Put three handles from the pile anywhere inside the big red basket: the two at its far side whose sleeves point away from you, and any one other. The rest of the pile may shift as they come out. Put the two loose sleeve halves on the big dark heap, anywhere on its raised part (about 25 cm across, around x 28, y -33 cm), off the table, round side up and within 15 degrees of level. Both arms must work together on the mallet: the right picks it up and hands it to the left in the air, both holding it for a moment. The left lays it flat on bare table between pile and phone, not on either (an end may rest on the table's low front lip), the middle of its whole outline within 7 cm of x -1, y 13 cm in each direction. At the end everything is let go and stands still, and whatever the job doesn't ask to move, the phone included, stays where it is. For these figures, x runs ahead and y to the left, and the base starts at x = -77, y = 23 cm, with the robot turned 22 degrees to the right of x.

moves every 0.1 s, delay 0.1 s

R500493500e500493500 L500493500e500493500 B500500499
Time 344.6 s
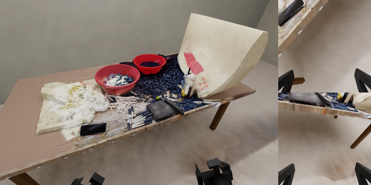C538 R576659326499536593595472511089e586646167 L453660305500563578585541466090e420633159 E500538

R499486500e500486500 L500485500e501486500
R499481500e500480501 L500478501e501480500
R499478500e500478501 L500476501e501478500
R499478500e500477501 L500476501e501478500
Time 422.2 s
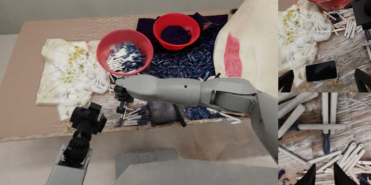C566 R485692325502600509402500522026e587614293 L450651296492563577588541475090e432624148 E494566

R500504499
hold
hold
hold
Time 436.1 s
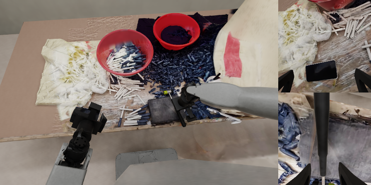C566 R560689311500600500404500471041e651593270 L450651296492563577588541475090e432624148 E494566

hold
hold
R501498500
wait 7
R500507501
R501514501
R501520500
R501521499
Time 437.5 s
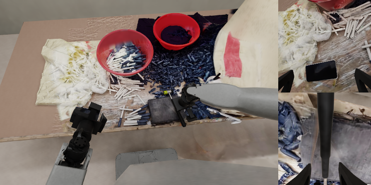C566 R561692312501600501404501470041e651593269 L450651296492563577588541475090e432624148 E494566

R498517499
R498511500
R498508501e497507495
R499508500e497507495
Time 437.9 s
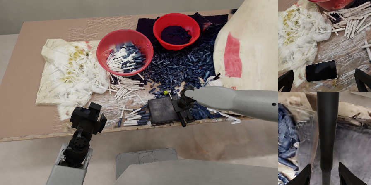C566 R561698312501600500405501470041e649596269 L450651296492563577588541475090e432624148 E494566

R499509498
R499509497
R498507499
R498507500
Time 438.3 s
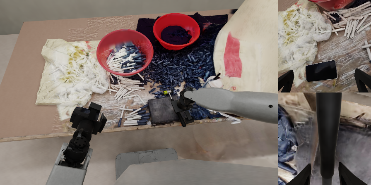C566 R562701312501600500404501470041e648598268 L450651296492563577588541475090e432624148 E494566

R499505499
R499503499
hold
hold
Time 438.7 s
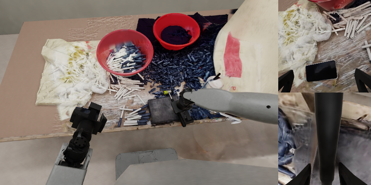C566 R561702311501600500405501470041e648598268 L450651296492563577588541475090e432624148 E494566

hold
hold
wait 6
R500499500500499500460
R500498500500499500460
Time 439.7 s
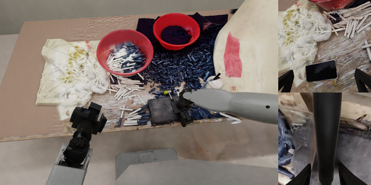C566 R561703311500600500405500470034e648599268 L450651296492563577588541475090e432624148 E494566

R500498500500500500473
R500499500500500500479
R501499500500500500479
R500498500500500500479
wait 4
R500489500499501501490 L500498500500500500461
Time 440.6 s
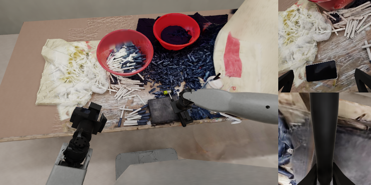C566 R561703311500600500405500470022e648599268 L450651296492563577588541475090e432624148 E494566

R500480500498502503490 L500498500500500500461
R495469500496504506490 L500499500500500500476
R493459506496506507490
R492463509497505506490
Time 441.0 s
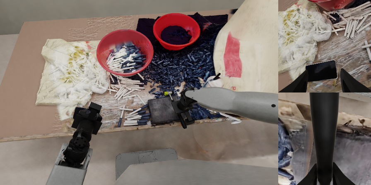C566 R560697309495600494404494474022e650597267 L450651296492563577588541475049e431624148 E494566

R488473507495506509490 L505500503502505498500
R486481502491508512490 L510502505503509497500e493495499
R482482501490510514490 L515507506504515496500e486492500
R483483504490511513490 L514508508506517495500
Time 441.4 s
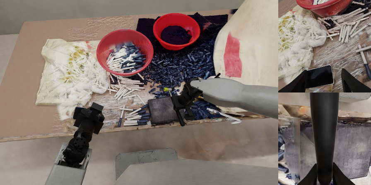C566 R555687309481597485403479485022e652593267 L454651298503560580587538468050e429623148 E494566

R481484503490511513490 L515509508506518495500
R479485502490510513490 L515509508506518495500
R478484502490510514490 L516508508506518495500
R478484501489510514490 L516507510506518495500
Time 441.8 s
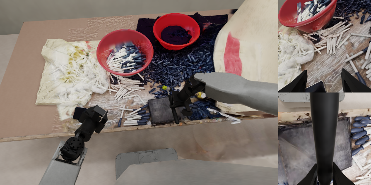C566 R548682310462589476408462504022e652593267 L460654300527552581580535451050e422621150 E494566

R478484501489511514490 L517507510506519494500
R477484501489511514490 L517507510507519494500
R477483502489511514490e498500502 L515506511507518495500
R476483501490510514490e498501502 L516506511506518495500
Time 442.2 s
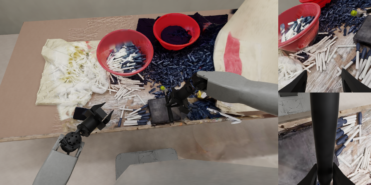C566 R541678310443576470418448525022e652594266 L468657303552541575568534434050e414621158 E494566

R476481503490510514490 L516505512507518494500
R475480505490511515490 L515505513507518494500
R476482503489511515490 L515506512507518495500
R476483501489511515490 L515505513507518495500
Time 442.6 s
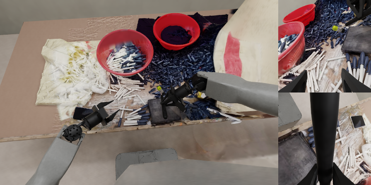C566 R532672311426560470433440544022e651595266 L476661306574529561551535422050e410624169 E494566

R476483499489510515490 L514504514507517494500
R476482500489510515490 L515503514508517494500
R476481501489510515490 L515503514508518494500
R475480503489511515490 L516504514507518494500
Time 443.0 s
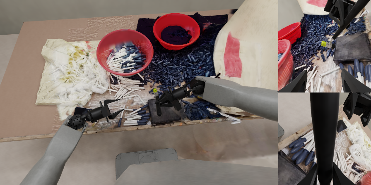C566 R523667310411538474455438564022e650600264 L484664309591516538530540413050e410629186 E494566

R475480502489511515490 L516503516507517494500
R476480501489511515490 L517502516508517494500
R478481501490510514490 L517501514508517493500
R479482502491510514490 L518500514507517493500
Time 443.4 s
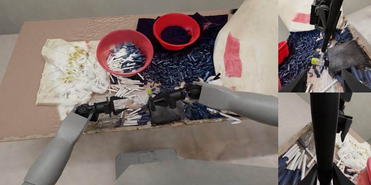C566 R516662310404521483474442577022e648604262 L490667311598506517513545412050e413633200 E494566

R482484501492508512490e492515490 L521499513505510496500
R484484502493507511490e492514490 L525498513503503499500
R487486501495506509490 L529497506e526511504
R490490499496504507490 L527499502e526511500
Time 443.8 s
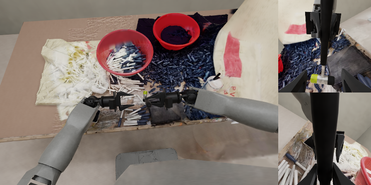C566 R510659310401506492490448585022e645609259 L498667315600501505504550413050e419636211 E494566

R493490501497503505490 L521499500
R495489504499502504490 L516498500
R497489505500501503490 L513499501
R498490504 L513498501
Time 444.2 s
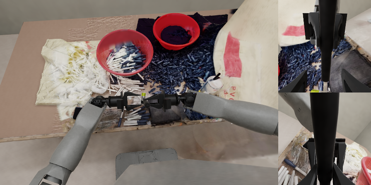C566 R509659309400503494493451587022e644610258 L506668315600500505504549413050e426640211 E494566

R498490504 L512497501
R498490504 L511497501e513504499
R498490504e498503496 L509498501e513504499
R498492503e498503496 L510498500
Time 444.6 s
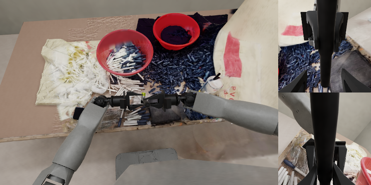C566 R509658310400502494494450587022e644610258 L510667316600501505504550413050e428641211 E494566

R498495500 L510499499
R499500495 L507499500
R499498499 L504498500
R500496504 L502498500
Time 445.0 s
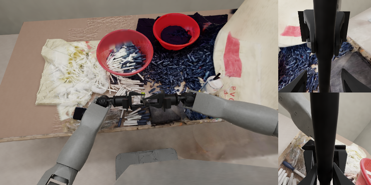C566 R508657310400501494494451587022e644611257 L512667316600501505504549413050e431642211 E494566

R500497502
hold
hold
hold
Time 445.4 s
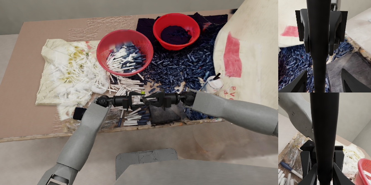C566 R508657311400501495495450587022e644611257 L512667316600501505504549413050e431642211 E494566

hold
hold
L500498501500500500460
L500498502500500500460
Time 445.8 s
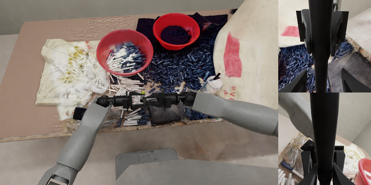C566 R508657310400501495495450587022e644611257 L512667316600501505504549413043e431642211 E494566

L500498503500500500464
R500498502 L500498502500501500483
R500498502 L500498501500501500483
L500498501500500500483
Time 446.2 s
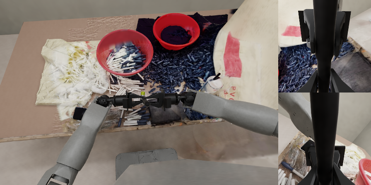C566 R508657310400501494495450587022e644611257 L512667317600500506505549413019e431642211 E494566

hold
Le507501498
Le507501499
L502499499
hold
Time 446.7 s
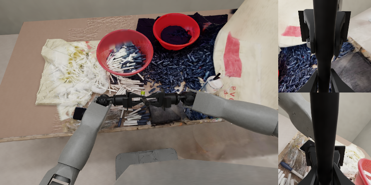C566 R508657311400501495495450587022e644611257 L512667317600501505504549413019e433642211 E494566

hold
R500499499500500500529
R500499499500500500529 L499499500
R500499500500500500525
R501502499500500499506 L500495501
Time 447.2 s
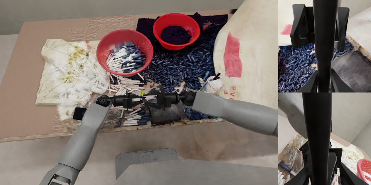C566 R508656311400500495496450586046e644611257 L512668316600502505504549413019e433642211 E494566

R510502500500503499500 L491494501501501501490
R519502500500505499500 L482495500502502502490
R531501501500508499500 L473498499504504507490
R541504503500511498500 L467502498506506512490e479491504
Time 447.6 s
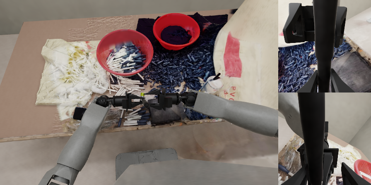C566 R510654311400498499500449586048e646610255 L510668315600503503501549413019e431642211 E494566

R532505502499508498500e518490478 L475500500505505510490e487493503
R526506499499506498500e514493480 L480498501506505510490
R523504497499506500500 L483500498508507513490
R519504494499505500500 L479503496509509516490
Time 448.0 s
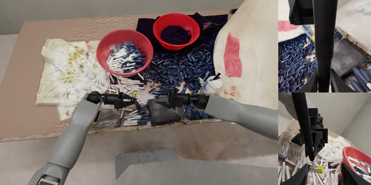C566 R522654314401499511510449585048e653606248 L501670314598518496486554417019e425639212 E494566

R517505496499504498500 L475503497508509516490
R511502499 L473502499508509517490
R505500499 L475501499509509517490
R502500499 L476502499509509516490
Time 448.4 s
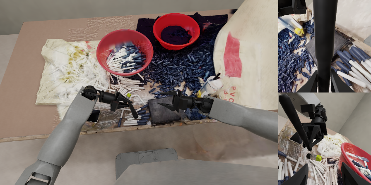C566 R527655313401500516514450585048e656604245 L492673312590541486463557426019e418636215 E494566

R501501498 L476503498508509516490
L476504497508509516490
L476502497508509516490e475482507
L476502497508509516490e473480508
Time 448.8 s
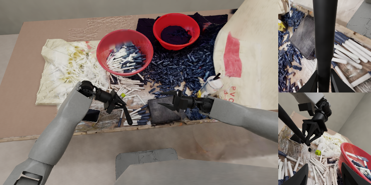C566 R527655313401500516514450585048e656604245 L484677310577561480442553438019e412632217 E494566

L472502500509509517490
L472502501509509517490
Re498503496 L476504499508509517490
Re498503496 L480505498508509516490e479481507
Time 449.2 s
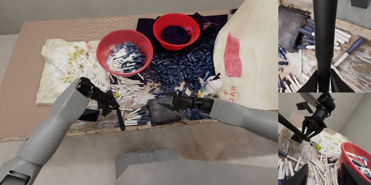C566 R527655313401500516514450585048e656604244 L474679308558579480424543452019e404627219 E494566

L480507498508509516490e478480508
R500501498 L477506501508509517490
R500498501 L473507506509508518490
R500497502 L478515502508508517490e489488505
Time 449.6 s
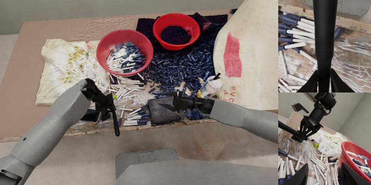C566 R528656313401500516514450586048e656604243 L467684307536592482410529467019e399622220 E494566

R500498502 L481522497507509515490e488487505
L485514499504505510490
L482510505505503509490
L485511507505504509490e493491508
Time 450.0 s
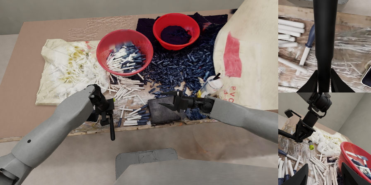C566 R528656313401500516514450585048e656604243 L463692304519597486404515479019e396620221 E494566

L488515503504504509490e492489510
L491508502502502505490
L488503509504501505490
L488503509504501506490
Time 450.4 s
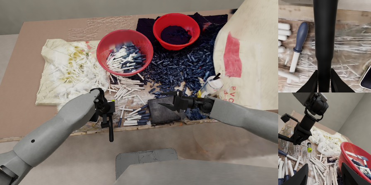C566 R528656313401500516514450585048e656604243 L461698304510599489402509484019e395618223 E494566

L491505505503501505490e493489510
L493506502502501504490e491487512
L492502506502502504490
L486500510503501506490
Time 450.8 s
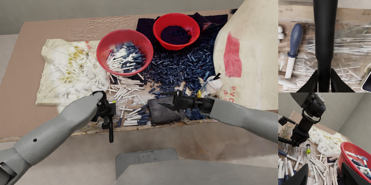C566 R528655313401500516514450585048e656605243 L461701303507599490401505487019e394616226 E494566

Re499502496 L489502508503501505490
Re499503495 L493504503502501504490e495491508
L494502502e494490508
R500501497 L495497505
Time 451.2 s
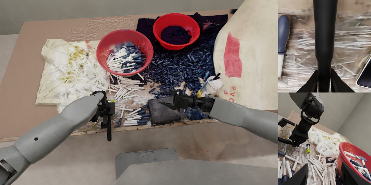C566 R528655314401500516514449585048e656605243 L459703304502600493401501489019e393615227 E494566

L491493509
R501498501 L491494508
R500498501 L493496505
L495497503
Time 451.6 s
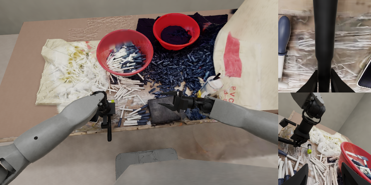C566 R528656313401500516514450585048e656605242 L458703305501600493401501489019e393614228 E494566

L497498503
L498498502
hold
hold
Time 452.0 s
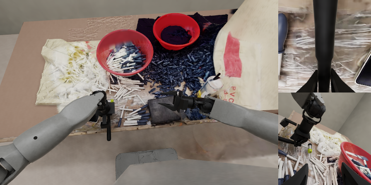C566 R528656313401500516514450585049e656605242 L457703306501600494401500489019e392614229 E494566

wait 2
L500502500
L500505500
L501505499
L502506498e498494507
L504507497e497493508
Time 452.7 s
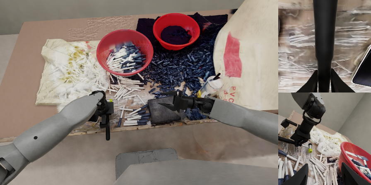C566 R528656313401500516514450585049e656606242 L456704306499600494401499488019e392614229 E494566

L503504500
L500504502
L500505502
L502505499
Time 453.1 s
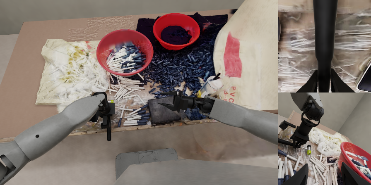C566 R528656313401500516514450585049e656606242 L456706306500600494401499488019e392613231 E494566

L502505498e498494507
L503507498e498494508
L500500500500500500490
L500500500
